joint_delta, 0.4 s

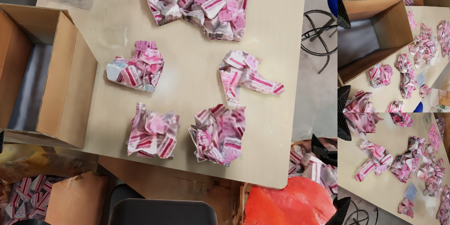R joints 12 -13 -44 -130 23 43 85, 371 -436 387, 71 32 -63, 48 -87 10, 95. L joints 24 27 66 -150 -5 71 -91, 287 439 508, 72 -31 -62, -42 -90 -4, 94. Camera 166 -7 1273, 22 2 -98, 8 -100 0

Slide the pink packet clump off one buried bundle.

R639414542532491202468495 L508660258615483352699472
